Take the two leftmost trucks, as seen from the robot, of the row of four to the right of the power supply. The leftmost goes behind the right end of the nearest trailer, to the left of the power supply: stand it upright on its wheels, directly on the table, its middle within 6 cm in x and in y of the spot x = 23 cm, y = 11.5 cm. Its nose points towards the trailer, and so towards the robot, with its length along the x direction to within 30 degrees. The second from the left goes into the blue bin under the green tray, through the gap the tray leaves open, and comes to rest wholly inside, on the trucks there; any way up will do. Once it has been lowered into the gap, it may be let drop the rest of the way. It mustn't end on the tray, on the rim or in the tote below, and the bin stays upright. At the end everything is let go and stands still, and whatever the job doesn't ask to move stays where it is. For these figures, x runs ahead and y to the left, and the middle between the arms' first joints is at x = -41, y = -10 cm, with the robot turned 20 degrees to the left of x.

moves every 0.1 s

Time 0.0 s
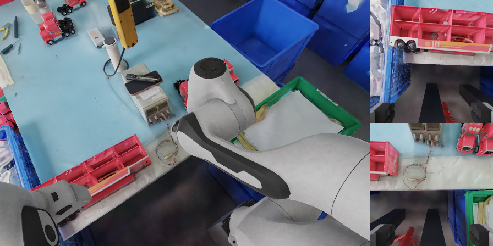C561 R516658337498600502581500559079e584573243 L423660266500600500579500561079e493573175

R499504509499496499500
R498509519498491498500
R497515532498487498500
R496516537499485499500
R496518543500481500500
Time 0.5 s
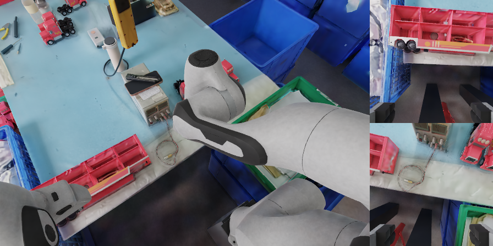C561 R515664349500600500565500576079e575569257 L423660266500600500579500561078e493573175

R495521548500478501500
R495525555500477500500
R494525556500476500500
R494523555500476500500
R494523555499476501500
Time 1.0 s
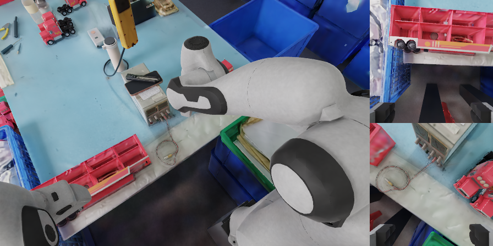C561 R512677377500600500526500597079e559569283 L423660266500600500579500561078e493573175

R494524555499476500500
R494525556500477500500
R495523552500478500500
R496521548499479501500
R495517541499482501500
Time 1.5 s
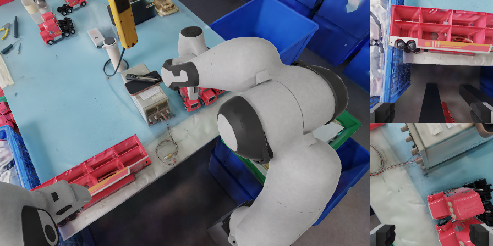C561 R509690404500600500484500599079e545579306 L423660266500600500579500561078e493573175

R494516537499484501500
R496513530500487500500
R496512527500489500500
R497508521500491500500
R498507517499493500500
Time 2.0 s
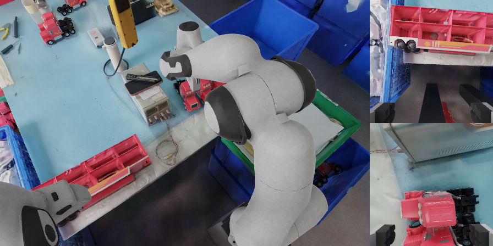C561 R507696417500600500463500593079e541588317 L423660266500600500579500561078e493573175

R499503509499496500500
R500501503
hold
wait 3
R499509499500499500500
R499518499500498500500
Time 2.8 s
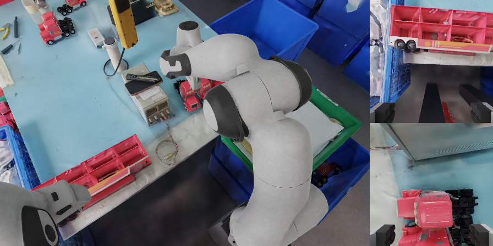C561 R507698418500600499460501592079e541590320 L423660266500600500579500561078e493573175

R499527500501497500500
R499528501
R499524501
R499522502
R500519502
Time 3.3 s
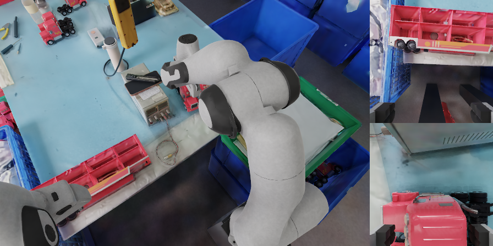C561 R507711418501600500458500591079e539595324 L423660266500600500579500561078e493573175

R500518502
R499513501
R499510501
R499505502
R499502502
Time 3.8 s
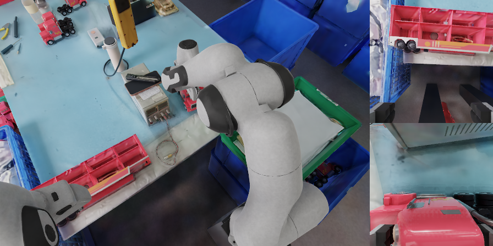C561 R507716418500600500458500591079e538598326 L423660266500600500579500561078e493573175

hold
hold
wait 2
R500500501499499500494
R500500500499499500494
R500500500500500500487
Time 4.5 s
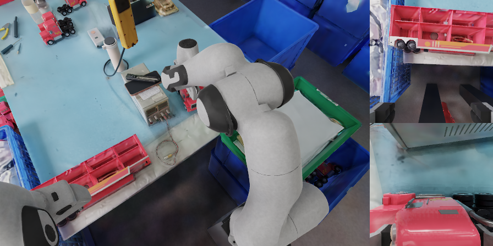C561 R507716419500600499457501590069e538598327 L423660266500600500579500561078e493573175

R500500500500500500487
R500500499500500500487
R500500499500500500494
R500500499500500500494
R501489498500500500494
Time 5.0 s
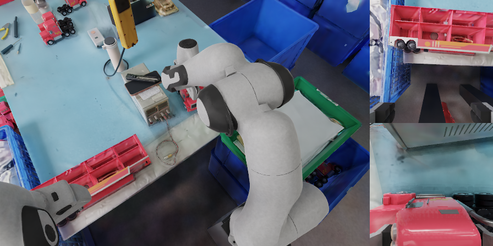C561 R507716419500600500457500591068e538597326 L423660266500600500579500561078e493573175

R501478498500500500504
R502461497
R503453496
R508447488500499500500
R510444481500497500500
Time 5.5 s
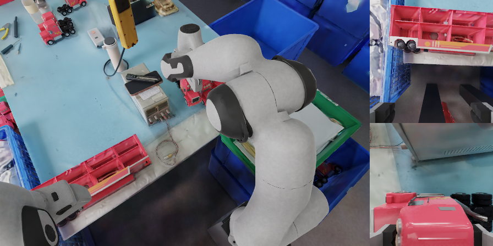C561 R508695415499600500456500590060e543587316 L423660266500600500579500561078e493573175

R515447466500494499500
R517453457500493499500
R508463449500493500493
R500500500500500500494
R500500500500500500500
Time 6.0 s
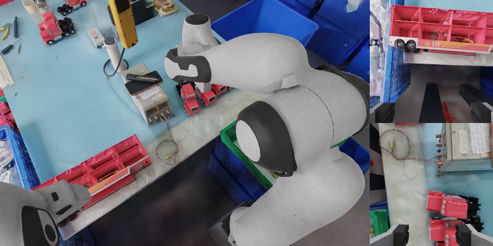C561 R512678401499600499450500586051e552574298 L423660266500600500579500561078e493573175

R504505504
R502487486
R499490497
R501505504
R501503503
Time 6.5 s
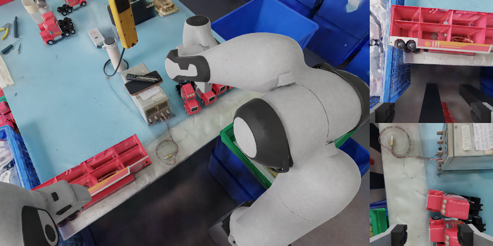C561 R513678400499600499449500586053e552574300 L423660266500600500579500561078e493573175

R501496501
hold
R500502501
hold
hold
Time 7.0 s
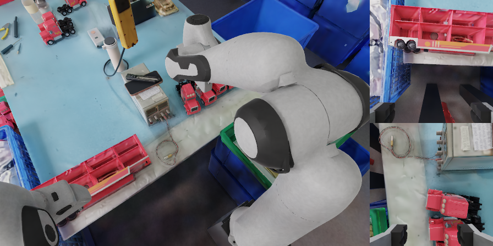C561 R513677400499600499449500586053e552574300 L423660266500600500579500561078e493573175

hold
hold
hold
R500500499500500500525
R500500499500500500525
R500500499500500500513
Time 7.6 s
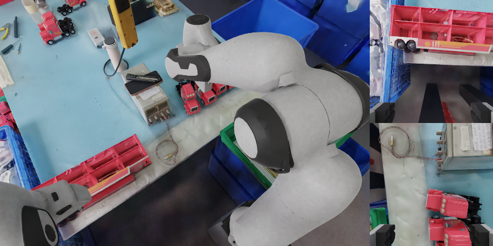C561 R513677400499600499449500586079e551575300 L423660266500600500579500561078e493573175

hold
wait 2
R498509506500502499500
R496518513500504499500
R493529521500506499500
R491533525500507500500
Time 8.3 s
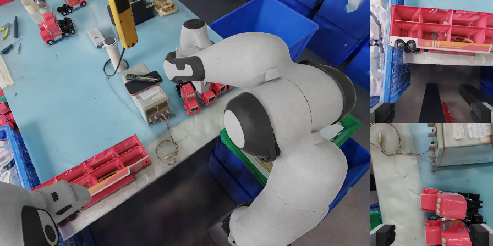C561 R511686405501600499455501589078e548579307 L423660266500600500579500561078e493573175

R490534526500507501500
R490535526500507501500
R494535519500505500500
R496535511500503500500
R498532504
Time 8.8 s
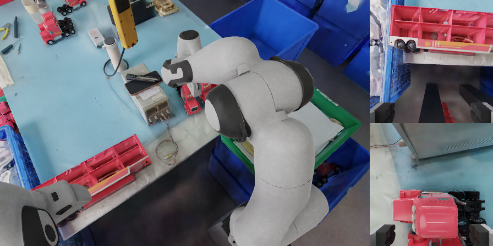C561 R508704414501600499463501593078e541590319 L423660266500600500579500561078e493573175

R498529502
R498524501
R499520502
R499515502
R499513502
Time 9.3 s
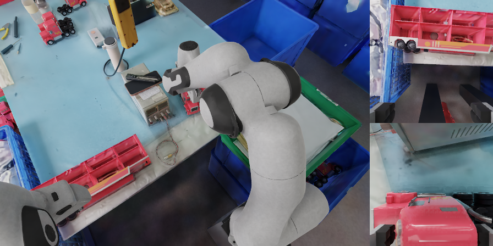C561 R508715414501600500463501593078e539595324 L423660266500600500579500561078e493573175

R498507501
R499502501
R499499501
hold
hold
hold
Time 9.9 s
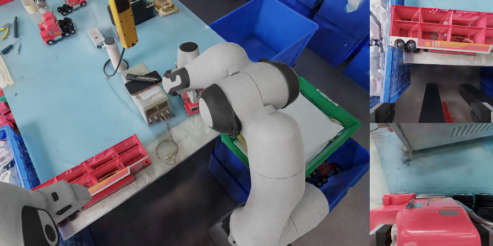C561 R508716414501600500463501593078e539596325 L423660266500600500579500561078e493573175

hold
R500501500500500501494
R500501500500500500494
R500500500500500500487
R500500500500500500487
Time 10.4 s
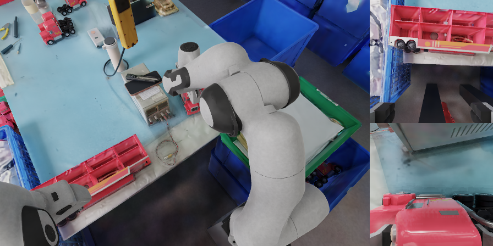C561 R508717414500600499463501593068e540596325 L423660266500600500579500561078e493573175

R500500500500500500487
R500500500500500500494
R500500500500500500494
R500489499500500500494
R501478498500500500504
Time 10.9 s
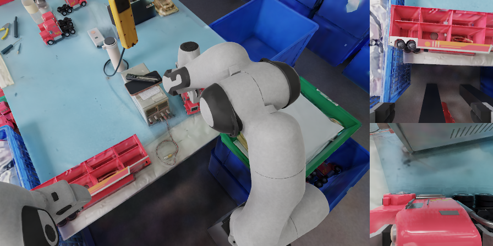C561 R508714414500600499463500593068e540594323 L423660266500600500579500561078e493573175

R502461496
R504455495
R507449488500498499500
R508446482500497499500
R511446468500493500500
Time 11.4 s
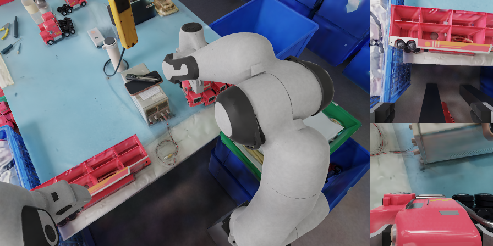C561 R510689409500600500459500591068e547582310 L423660266500600500579500561078e493573175

R513450460500489500500
R503460451500489500500
R491464448500491500500
R469477451500494500500
R459487456500497500500
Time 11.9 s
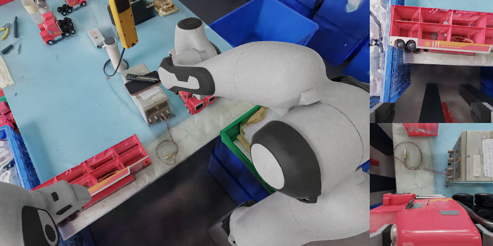C561 R505670384500600500445500583068e555570288 L423660266500600500579500561078e493573175

R449498462
R448500465
R448498467
R448498467
R447499467
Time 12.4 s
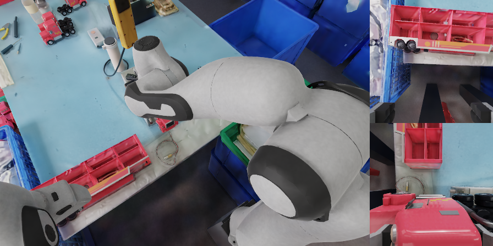C561 R477670364500600500444500583068e550570285 L423660266500600500579500561078e493573175

R447500467
R445501474
R443502480
R441505501
R441508518
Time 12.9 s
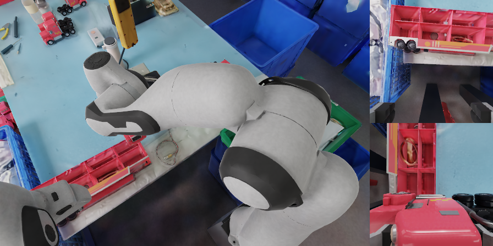C561 R446672355499600500444500583068e538576291 L423660266500600500579500561078e493573175

R447510537
R453510544
R458517543
R460524539
R476541521
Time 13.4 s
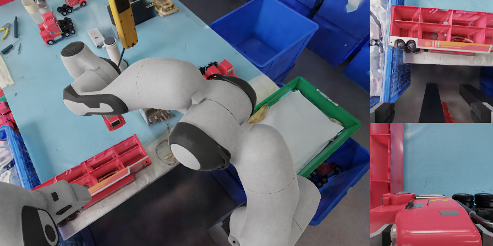C561 R424684374500600499445501583068e519595309 L423660266500600500579500561078e493573175

R491549508
R502548498
R501543498
R501536498
R501532499
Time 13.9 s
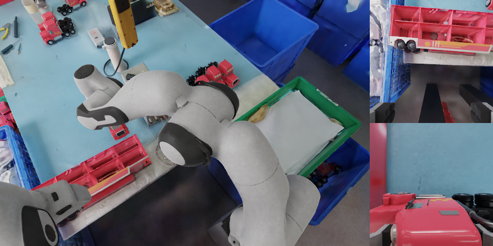C561 R423708374500600499445501583068e513606314 L423660266500600500579500561078e493573175

R501525499
R501521499
R500515499
R500511499
R500505500
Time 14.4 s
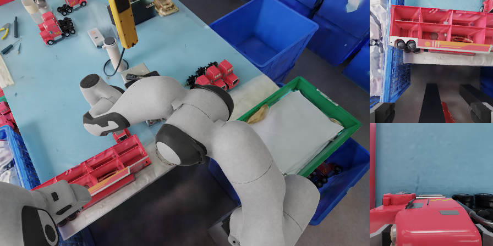C561 R423717373500600499445501583068e511610315 L423660266500600500579500561078e493573175

hold
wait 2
R501501500501500499514
R501501500501500500511
R501501500500500500509
hold
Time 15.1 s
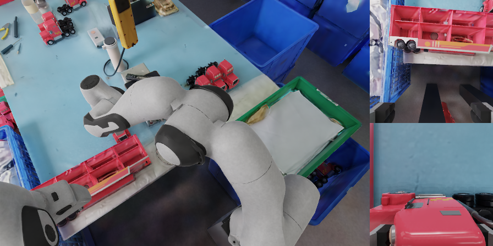C561 R424717373500600500445500583077e511610315 L423660266500600500579500561078e493573175

hold
hold
R500489499
R500478500
R501463499
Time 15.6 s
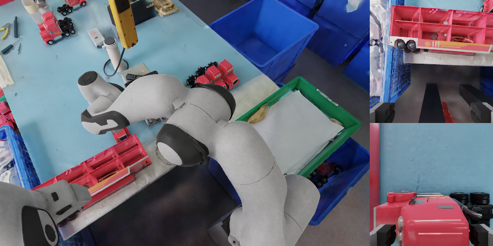C561 R423711373500600500445500583077e513606314 L423660266500600500579500561078e493573175

R503459498
R519461490
R533464482
R550476475
R556485473
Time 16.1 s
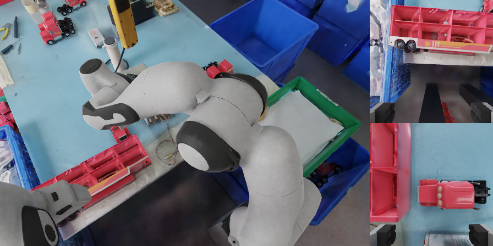C561 R438692366501600499445501583077e525589306 L423660266500600500579500561078e493573175

R561495483
R562494493
R561494510
R559497519
R555500528
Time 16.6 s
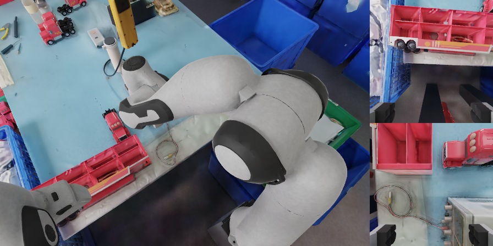C561 R471690370500600500445501583077e541577298 L423660266500600500579500561078e493573175

R553501531
R551500534
R550501534
R548503537
R546504540
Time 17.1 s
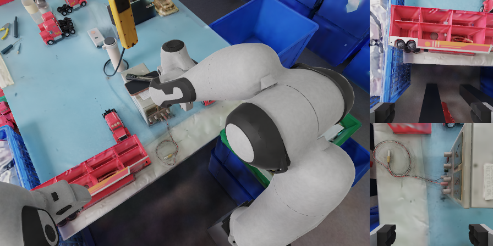C561 R498691389500600500445500583077e548577303 L423660266500600500579500561078e493573175

R542507545
R539508547
R533509546
R530509545
R525509540
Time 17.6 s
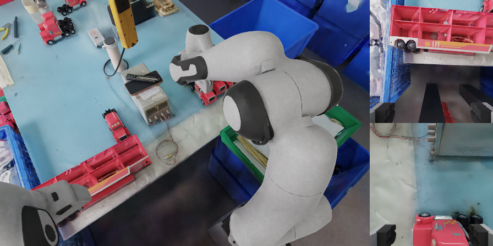C561 R517695413500600500445500583077e550584315 L423660266500600500579500561078e493573175

R522508536
R517506529
R515505525
R511504519
R509503516
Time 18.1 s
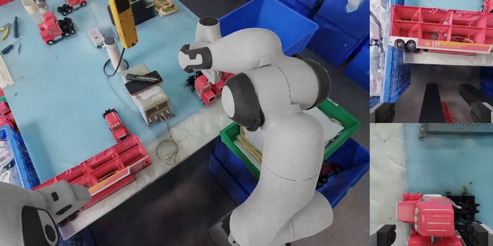C561 R525698427500600500445500583077e551591324 L423660266500600500579500561078e493573175

R504501508
R501500502
hold
hold
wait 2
R501511500500502500500
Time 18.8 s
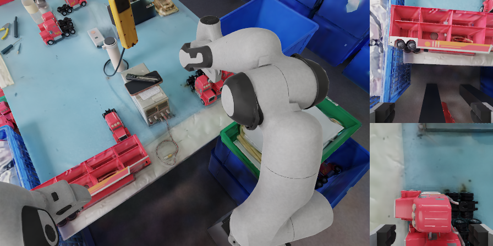C561 R526698428500600499445501583077e551592326 L423660266500600500579500561078e493573175

R502522501
R502531502
R501530502
R500523501
R500520501
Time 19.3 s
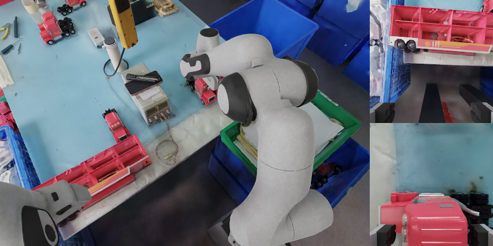C561 R526712427500600499446501584077e550597330 L423660266500600500579500561078e493573175

R500516502
R500513502
R500506502
R500502501
hold
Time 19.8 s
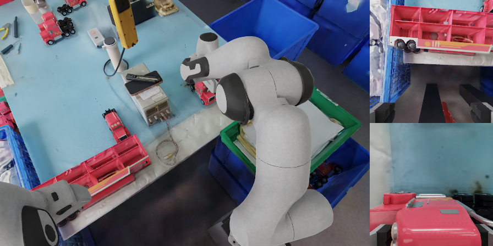C561 R527716428500600499446500584077e550600332 L423660266500600500579500561078e493573175

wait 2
R499500501500501500494
R499500501500501500494
R499500501500500500487
R500500500500500500487
R500500500500500500487
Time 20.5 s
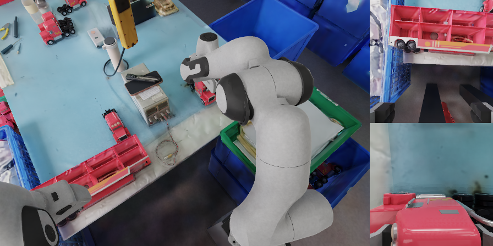C561 R526716428500600499446500584068e550600332 L423660266500600500579500561078e493573175

R500500500500500500494
R500500500500500500494
R501489499500500500494
R501477498500500500504
R502460497
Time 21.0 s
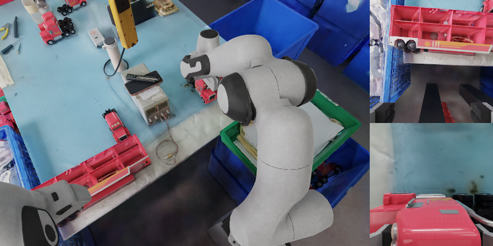C561 R527710428500600500446500584068e551597329 L423660266500600500579500561078e493573175

R502453496
R509451484
R515451473500501500500
R526461457500503500500
R532472450500504500500
